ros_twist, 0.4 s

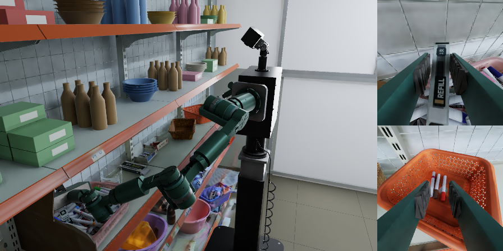R 459 -750 133, 81 -9 -58, -12 -99 -1, 28. L 604 728 149, 87 -29 -40, -31 -95 0, 27. Camera -225 1396 779, 35 -87 -34, -93 -37 0

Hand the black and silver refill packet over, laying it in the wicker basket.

right_twist: {linear: {x: 0.000, y: 0.000, z: 0.000}, angular: {x: 0.00, y: 0.00, z: 0.00}}
right_gripper: {position: 0.028}
left_twist: {linear: {x: 0.008, y: -0.010, z: 0.042}, angular: {x: 0.01, y: 0.06, z: -0.01}}
left_gripper: {position: 0.000}
